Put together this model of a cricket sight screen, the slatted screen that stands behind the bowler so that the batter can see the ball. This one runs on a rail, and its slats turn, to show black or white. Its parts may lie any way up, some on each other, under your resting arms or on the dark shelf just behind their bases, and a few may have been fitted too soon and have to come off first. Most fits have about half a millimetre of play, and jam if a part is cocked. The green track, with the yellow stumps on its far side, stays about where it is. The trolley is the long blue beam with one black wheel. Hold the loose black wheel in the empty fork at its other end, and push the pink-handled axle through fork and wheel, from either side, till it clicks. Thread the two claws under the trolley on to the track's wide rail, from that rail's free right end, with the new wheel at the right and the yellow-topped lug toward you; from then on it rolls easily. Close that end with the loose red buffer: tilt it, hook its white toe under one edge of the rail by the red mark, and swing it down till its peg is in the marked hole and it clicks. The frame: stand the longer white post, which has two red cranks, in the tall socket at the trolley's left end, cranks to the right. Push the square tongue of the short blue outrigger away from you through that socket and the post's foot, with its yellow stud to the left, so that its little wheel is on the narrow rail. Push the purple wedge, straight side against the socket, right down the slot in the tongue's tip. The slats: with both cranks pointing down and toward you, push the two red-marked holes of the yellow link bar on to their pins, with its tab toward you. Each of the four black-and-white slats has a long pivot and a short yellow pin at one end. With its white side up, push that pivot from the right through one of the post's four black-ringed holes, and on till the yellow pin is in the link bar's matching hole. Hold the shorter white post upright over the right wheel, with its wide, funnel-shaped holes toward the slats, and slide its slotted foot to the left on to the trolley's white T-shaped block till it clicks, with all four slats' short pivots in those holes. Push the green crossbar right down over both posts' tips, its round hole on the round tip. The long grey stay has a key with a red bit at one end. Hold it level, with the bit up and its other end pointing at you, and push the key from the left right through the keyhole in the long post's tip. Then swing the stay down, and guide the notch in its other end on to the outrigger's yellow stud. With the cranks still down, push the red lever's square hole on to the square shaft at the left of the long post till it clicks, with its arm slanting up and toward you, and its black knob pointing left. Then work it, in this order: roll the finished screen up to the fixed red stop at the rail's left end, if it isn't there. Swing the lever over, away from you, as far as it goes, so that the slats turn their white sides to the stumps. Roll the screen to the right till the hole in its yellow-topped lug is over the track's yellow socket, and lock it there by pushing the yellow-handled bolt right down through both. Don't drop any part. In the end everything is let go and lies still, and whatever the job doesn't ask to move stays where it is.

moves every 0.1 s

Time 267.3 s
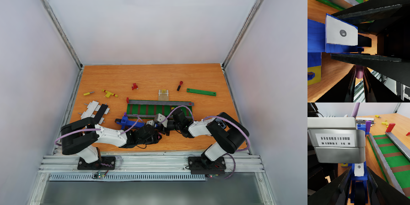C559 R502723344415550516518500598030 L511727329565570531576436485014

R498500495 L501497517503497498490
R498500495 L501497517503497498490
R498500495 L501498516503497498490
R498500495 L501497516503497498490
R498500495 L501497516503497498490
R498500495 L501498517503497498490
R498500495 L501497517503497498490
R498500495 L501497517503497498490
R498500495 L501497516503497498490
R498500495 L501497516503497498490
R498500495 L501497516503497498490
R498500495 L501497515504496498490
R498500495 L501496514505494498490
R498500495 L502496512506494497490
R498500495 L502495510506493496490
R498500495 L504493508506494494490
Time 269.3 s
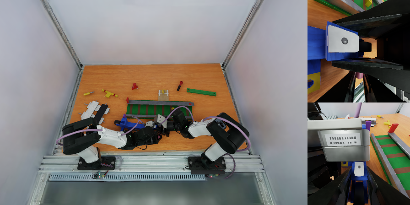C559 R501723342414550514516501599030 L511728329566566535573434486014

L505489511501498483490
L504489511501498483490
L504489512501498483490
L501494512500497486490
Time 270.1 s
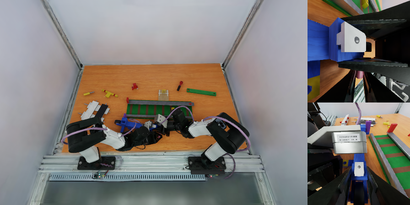C559 R501723343414550514517500599030 L512728330576556533563423488014

L494504509501497503490
L494503510502497506490
L493503510503497509490
L493504510503496511490
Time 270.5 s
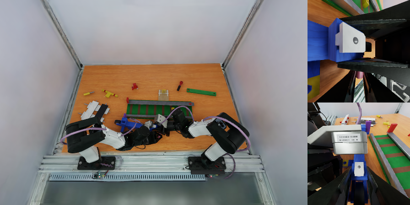C559 R501723343414550514517500599030 L512728330574558533564425488014

L493503510504496513490
L493503510505496513490
L496500510506496512490
L498497511506497510490
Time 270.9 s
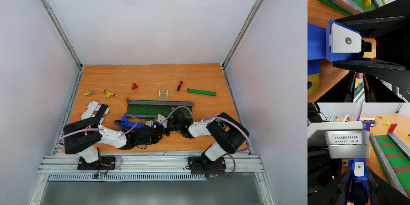C559 R501723343414550514517500599030 L512728330569564533570430487014

L498497511506497507490
L498497511505498504490
L498497510505497502490
L499497510505497502490
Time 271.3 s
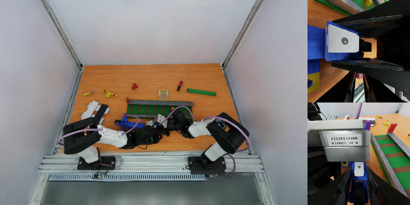C559 R501723343414550514517501599030 L512728330566567534574434487014

L499497511505497502490
L499497511505497501490
L499497511505498501490
L499497510504498501490
L499497510504497501490
L499497510504497501490
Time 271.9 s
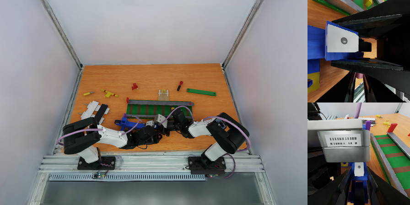C559 R501723343414550514517501599030 L512728330565567534574435487014

L499497511504497500490
L499497511504497500490
L499497511504497500490
R499500500500500500527 L499498506503498500514
R500500500500500500527 L500500501501499500512
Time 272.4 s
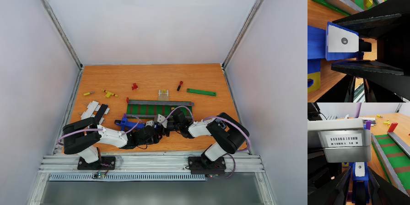C559 R501724343415550515518501598044 L511729329564569534576436487019

R500499501501499500522 L500500500500500500511
R499498497501497501500 L505494505501499496500
R498497497501496501500 L499492499501498497500
R498497497501497501500 L493491493501497498500
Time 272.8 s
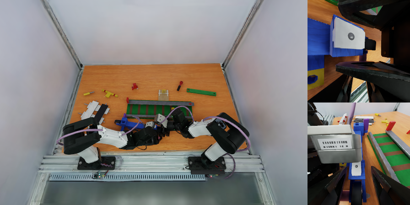C559 R502724343415551516519502598055 L510729328563570534577437487025

R498497497501497501500 L487489486501496499500
R499498499502497501500 L482488481501496499500
R511498500502499499500 L479489474500499501500
R521497501502500497500 L476493468499502504500
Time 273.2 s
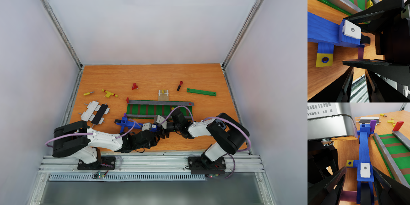C559 R501723339414550509513506599056 L507723325562568539576437488025

R528493503502502497500 L472489473500505507500
R531491506503503497500 L466488480501507510500
R524493509503504496500 L462489497501506511500
R518496510503504494500 L463491508502506512500
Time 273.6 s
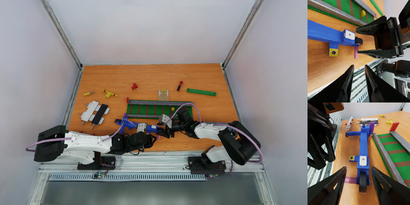C559 R508719338414550508514508599056 L500714323562566543577438484025

R513498510502505494500 L466494515502506512500
R505494516503505493500 L470494517502507512500
R498488522504505492500 L474490514502509510500
R493484528505505492500 L477487513502510508500
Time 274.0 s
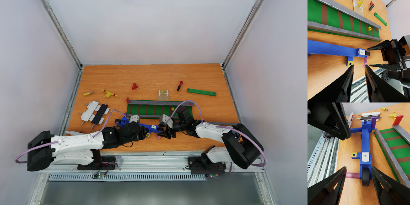C559 R508718337416555505514513598056 L490709334554568550583446485025

R490486530504506489500 L477487513502510508500
R490492529503506486500 L476487512502511508500
R491497528501507484500 L477488511502511508500
R490498529501507482500 L476488510502511508500
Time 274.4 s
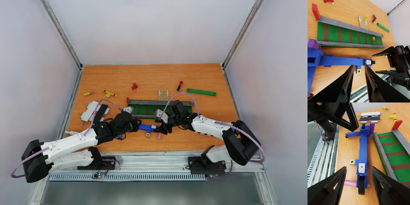C559 R503713341421561503514514598056 L479703343548568556586453483025

R489498529500507481500 L476487508502511508500
R487498529501507480500 L477487508502511507500
R486500528501507479500 L477485507502511507500
R487502526502507478500 L476485506503510507500
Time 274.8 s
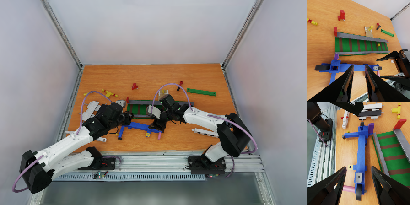C559 R496710344430572500515515598056 L468697351541568561590461483025

R487503524502506478500 L477485504503510507500
R487504523503506477500 L476484503503510508500
R488506522504506477500 L475484502503510508500
R489507521505505477500 L476484502503510508500
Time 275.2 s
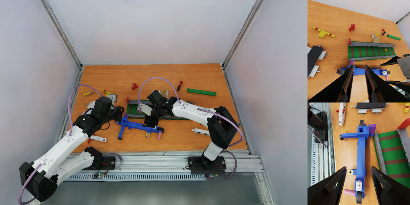C559 R489709345442581497517516597056 L457691356533567567594470484025

R489509519506504478500 L476484501502509509500
R489510519507504479500 L476483499502509509500
R488510518508503480500 L476482499502509509500
R489512518509503482500 L476481498502507509500
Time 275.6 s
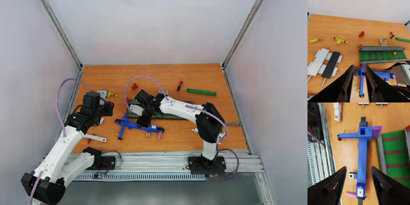C559 R482710345456590496517513598056 L444685359522566571597482487025

R489513518510502484500 L477481498502506509500
R491514518510502486500 L479480497502505508500
R495511520510502489500 L489487497500507505500
R498511520509503491500 L495486497500506504500
